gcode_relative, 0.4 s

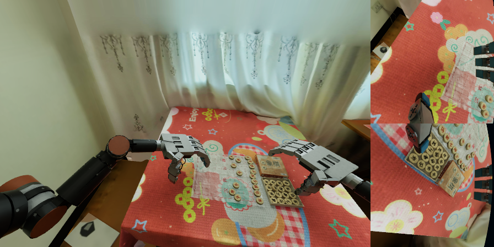R 503 -439 88, 9 -7 -99, -98 15 -10, 141, tips -102 -33 150, -163 -199 128, -134 -218 126, -104 -235 124. L 539 24 80, -2 25 -97, 79 -59 -17, 144, tips -104 36 147, -158 206 127, -127 221 126, -95 234 127. Base. Head 0 36. Camera 125 1 624, 82 1 -58, 1 -100 0

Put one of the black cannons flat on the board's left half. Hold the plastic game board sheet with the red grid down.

T1 G91 G1 X0.0 Y0.0 Z0.0 A0.0 B0.0 C0.0 S141.5
M100 (base) 16.9 11.2 0.3
